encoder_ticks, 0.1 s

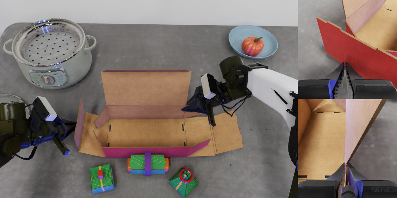R joints 7 118 86 -45 -51 -76, 401 -113 65, -1 79 -61, 100 1 0, 3. L joints 3 83 36 -2 40 40, 337 209 72, 51 -62 -59, -78 -62 -2, 0. Camera 1 9 689, 57 -1 -82, -1 -100 1
2130,3392,3021,1535,1467,1185,3,2086,2996,2462,2023,2506,2508,0

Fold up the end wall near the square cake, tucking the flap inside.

2130,3393,3021,1535,1467,1183,0,2006,2978,2479,2004,2427,2429,0
